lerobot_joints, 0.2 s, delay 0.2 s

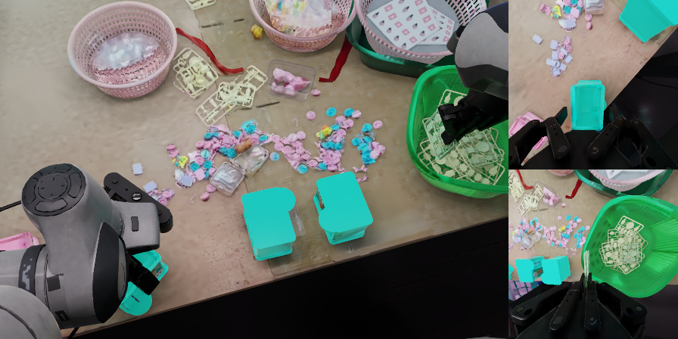R joints -21 -14 -3 -149 13 132 -29, 386 -439 185, 3 18 -98, -9 -98 -18, 9. L joints 37 -12 -67 -160 -24 153 43, 342 145 84, 0 -1 -100, -79 -62 0, 88. Camera 67 -2 955, 41 -12 -90, -27 -96 0
{"right_j1.pos": -21.2, "right_j2.pos": -13.6, "right_j3.pos": -3.2, "right_j4.pos": -149.1, "right_j5.pos": 12.9, "right_j6.pos": 131.8, "right_j7.pos": -28.7, "right_grip.pos": 10, "left_j1.pos": 37.0, "left_j2.pos": -11.8, "left_j3.pos": -67.4, "left_j4.pos": -159.6, "left_j5.pos": -24.2, "left_j6.pos": 153.1, "left_j7.pos": 43.2, "left_grip.pos": 100}

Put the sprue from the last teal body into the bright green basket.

{"right_j1.pos": -23.5, "right_j2.pos": -5.0, "right_j3.pos": -7.8, "right_j4.pos": -141.2, "right_j5.pos": 12.9, "right_j6.pos": 128.6, "right_j7.pos": -40.6, "right_grip.pos": 0, "left_j1.pos": 37.0, "left_j2.pos": -11.8, "left_j3.pos": -67.4, "left_j4.pos": -159.6, "left_j5.pos": -24.2, "left_j6.pos": 153.1, "left_j7.pos": 43.3, "left_grip.pos": 100}
